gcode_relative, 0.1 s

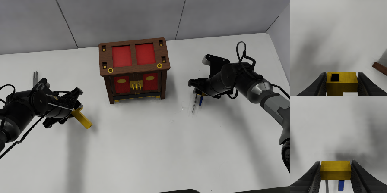R 438 -222 59, 21 14 -97, -24 -95 -19, 35. L 398 208 95, 24 -19 -95, 59 -75 30, 36. Camera 156 6 760, 37 -4 -93, -9 -100 1

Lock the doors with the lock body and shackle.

T1 G91 G1 X-2.5 Y12.6 Z0.0 A2.0 B-1.9 C-2.8 S0.0
T2 G91 G1 X-6.4 Y-10.7 Z1.8 A-2.2 B-2.2 C2.7 S0.0
